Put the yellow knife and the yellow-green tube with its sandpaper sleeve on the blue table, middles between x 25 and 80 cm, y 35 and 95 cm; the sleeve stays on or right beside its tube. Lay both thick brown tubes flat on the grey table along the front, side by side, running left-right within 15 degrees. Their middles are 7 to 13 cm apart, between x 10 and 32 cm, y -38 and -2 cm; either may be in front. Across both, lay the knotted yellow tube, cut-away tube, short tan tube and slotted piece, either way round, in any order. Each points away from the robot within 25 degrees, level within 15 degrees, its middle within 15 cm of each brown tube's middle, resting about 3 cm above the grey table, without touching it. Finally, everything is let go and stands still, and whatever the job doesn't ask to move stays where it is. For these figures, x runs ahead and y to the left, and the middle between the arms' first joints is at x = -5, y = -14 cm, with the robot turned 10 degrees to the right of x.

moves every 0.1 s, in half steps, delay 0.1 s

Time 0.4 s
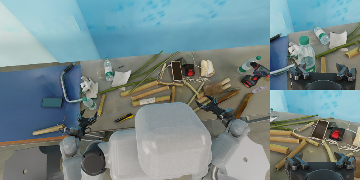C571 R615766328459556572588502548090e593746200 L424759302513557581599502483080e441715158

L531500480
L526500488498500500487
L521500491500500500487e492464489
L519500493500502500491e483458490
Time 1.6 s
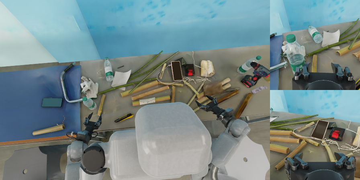C571 R615766328459556572588502548090e593746200 L435759296513558581598502482061e439696151

hold
hold
L504500503e498502502
L511498508500502498500e485504504
L522496515503508496500e466504511
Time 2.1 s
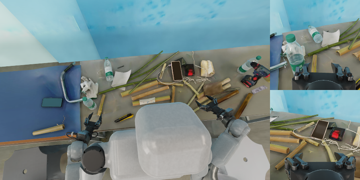C571 R615766328459556572588502548090e593746200 L435759297514558580598502482061e436696152

L531494523503514496500e447506517
L540494528503516496500e432508525
L550494531503518494500e419506533
L559494529501522494500e409504544
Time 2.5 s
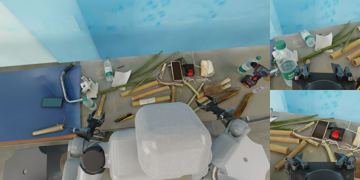C571 R615766328459556572588502548090e593746200 L442757301523556580596500473061e426697156

L565496527501526494500e401502555
L571498524501528494500e395500568
L574500521499530496500e392494579
L577504513496530497500e392488594
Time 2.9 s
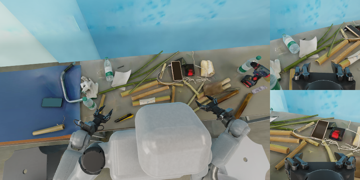C571 R615766328459556572588502548090e593746200 L456756307540554574589496455061e406696168

L576508505494532501500e396480606
L573514496492532503500e403474615
L568518492489532505500e411466627
L561524482489532508500e424456635
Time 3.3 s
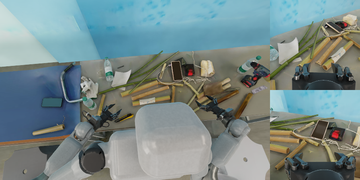C571 R615766328459556572588502548090e593746200 L474758307557558558575492434061e383690194

L550528477488532512500e438448639
L540534471488530514500e452442641
L526538471487528518500e466436641
L517540468487526520500e482432637
